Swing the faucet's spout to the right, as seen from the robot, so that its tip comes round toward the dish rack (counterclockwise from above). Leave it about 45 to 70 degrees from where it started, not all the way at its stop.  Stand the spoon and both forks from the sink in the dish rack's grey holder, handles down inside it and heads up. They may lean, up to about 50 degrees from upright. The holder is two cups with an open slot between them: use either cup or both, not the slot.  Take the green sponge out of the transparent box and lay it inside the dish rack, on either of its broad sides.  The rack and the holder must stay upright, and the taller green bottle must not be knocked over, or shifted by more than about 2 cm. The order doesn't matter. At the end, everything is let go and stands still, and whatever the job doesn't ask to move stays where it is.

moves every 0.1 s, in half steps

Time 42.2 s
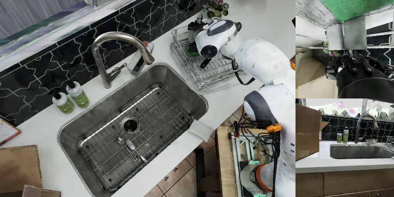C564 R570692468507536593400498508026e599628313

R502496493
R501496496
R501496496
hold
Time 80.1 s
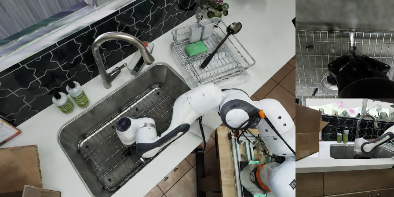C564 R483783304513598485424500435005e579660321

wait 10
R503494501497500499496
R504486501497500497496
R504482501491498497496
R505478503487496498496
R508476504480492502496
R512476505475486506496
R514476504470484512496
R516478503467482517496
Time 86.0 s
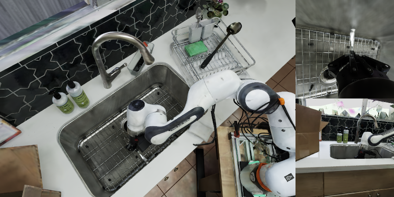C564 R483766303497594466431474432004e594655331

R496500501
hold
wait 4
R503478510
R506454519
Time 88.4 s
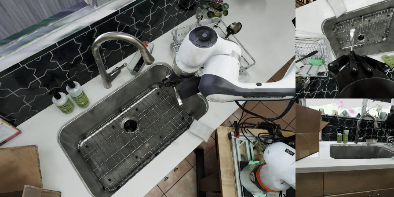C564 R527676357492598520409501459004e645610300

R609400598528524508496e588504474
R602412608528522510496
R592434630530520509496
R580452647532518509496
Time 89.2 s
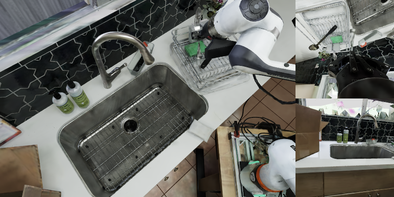C564 R553655404487583555402499479004e657612297

R533518695537512499496
R530510694541512496496
R517502639532508494496
R515490632532508494496
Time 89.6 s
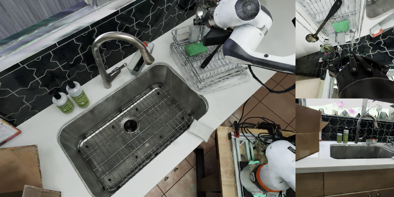C564 R559659430489573567401500484004e648611300

R506484591523506495496
R514486617529508497496
R516496629532508500496
R515508646532506502496
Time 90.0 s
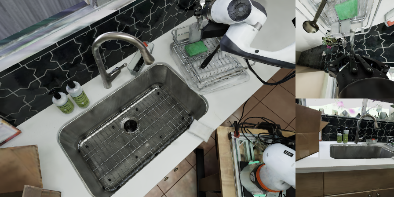C564 R563657445494564577401504489004e642613305

R501532634528502504496
R485550624525498505496
R475550598518494505496
R472540578514494504496
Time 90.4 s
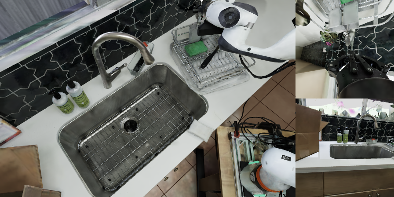C564 R565665464496553585400505493004e641622319

R476518550509494503496
R480498529508494504496
R483486514507496502496
R485480507506496500496
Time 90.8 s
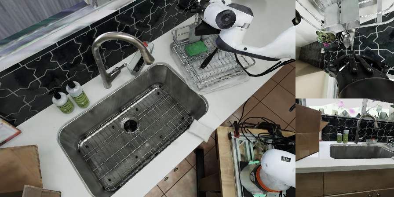C564 R564667468495551586400503492004e641626324

R487482504506496500496
R488486502
R492490501
R497494499
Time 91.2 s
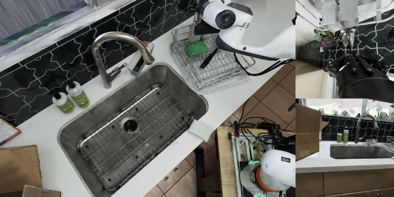C564 R562666469493549587401503490004e640626324

R501494497
R503494497
R503496497
R503496497
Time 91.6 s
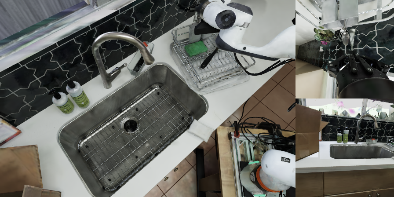C564 R562665469493548587401503490004e640626324

hold
R501502497
R501504497
R501506497
R501506497
R502522493502500499496
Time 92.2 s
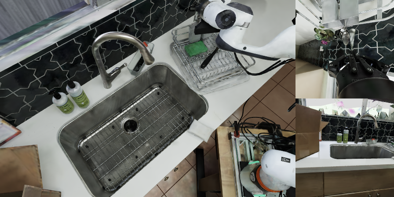C564 R562665469493548587401503490004e640626324

R503540491504500501496
R504560486
R505574482
R504578480
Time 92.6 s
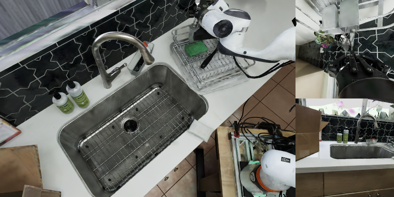C564 R563674467493546588401504490004e640626324

R502576480
R501564483
R498552488
R497542490
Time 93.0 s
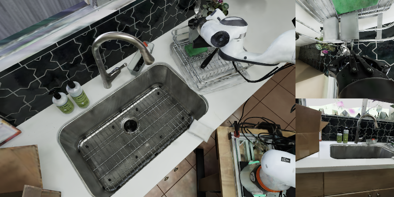C564 R564684465494546588401504491004e641626324

R496538493
R494528495
R493518498
R492508501
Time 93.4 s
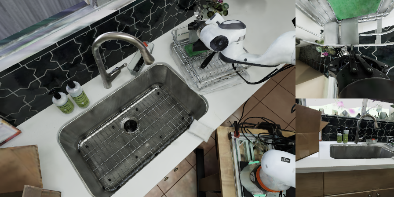C564 R564688464494546588401504491004e641626324

R490504503
R490502503501500502522
R493502504501500502522
R495504504500500500521
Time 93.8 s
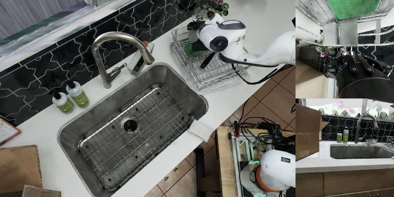C564 R564688464493546589401504490020e641627324

R497504505500500500511
R497504505
R497502505
R497498505
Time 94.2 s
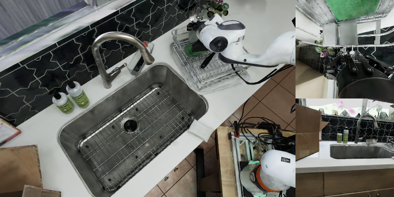C564 R564688464493546588401504490026e641627325

R497496505
R499496504
hold
hold
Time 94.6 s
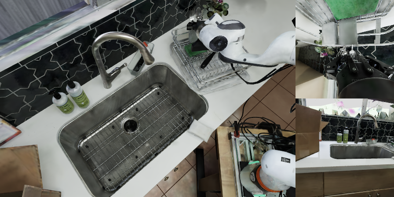C564 R563688464493546588401503490026e641627325

hold
hold
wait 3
R501484483
R502468468
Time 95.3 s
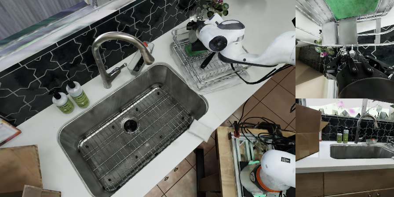C564 R563687464493546589401503490026e641627325

R506446448
R515432428
R524420402
R526412385
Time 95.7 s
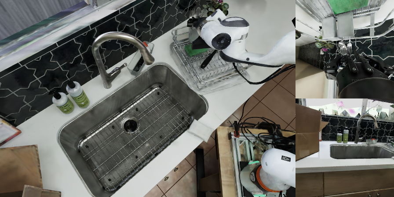C564 R561677458491545589401501490026e641621318

R530410371496502495540
R534410363496502495540
R539422370498504492540
R542436382499506492540
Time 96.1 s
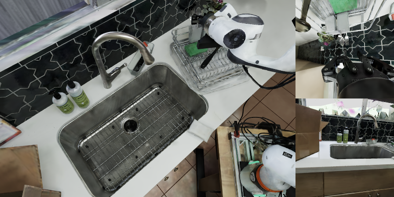C564 R561660443488546588401499487053e636610299

R543458404499508490540
R541474424501508491530
R539488450502508493521
R538498469503508497511
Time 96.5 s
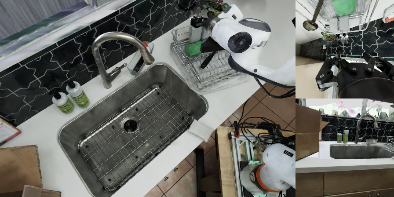C564 R562655434491546588401503488087e624605283

R534502483
R529506491
R525506494
R522504495
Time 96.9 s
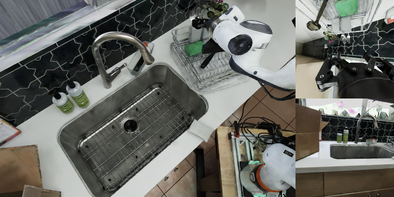C564 R564655432493546589401504490088e621605279

R517504495
R509500495
R503500495
hold
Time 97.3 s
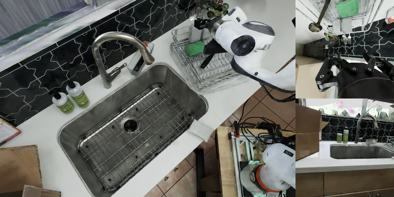C564 R566655432493546589401503491088e620605278

hold
hold
hold
hold
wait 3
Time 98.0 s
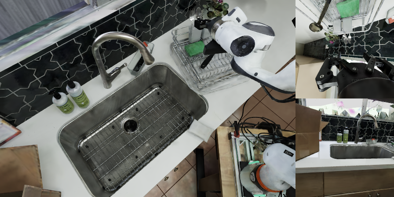C564 R566655431494545589400504491088e619605277

hold
hold
hold
hold
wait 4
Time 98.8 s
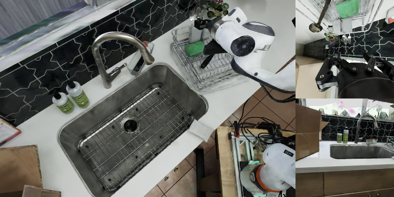C564 R566655432493546589400503491088e619605277

hold
R496498501
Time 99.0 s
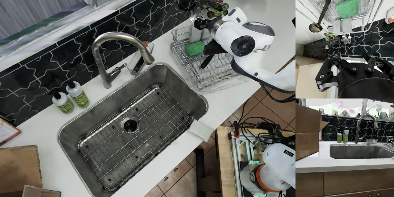C564 R566656432493546589400503491088e619605278

done
